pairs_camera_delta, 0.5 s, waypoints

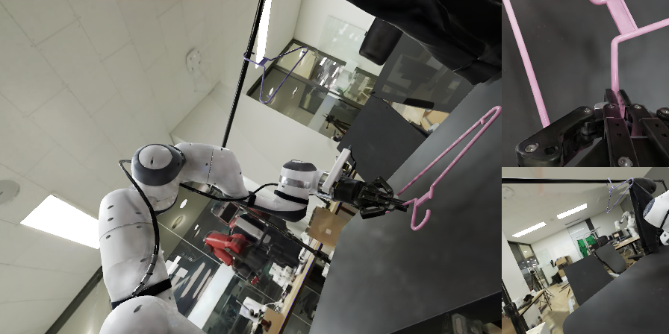R 382 98 643, 68 20 -70, -54 78 -30, 7. Camera 327, -85 -49 19

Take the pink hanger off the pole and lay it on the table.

position x=+36 y=+17 z=-15 rotation rx=+7.4 ry=-0.7 rz=-1.1 grip=-7
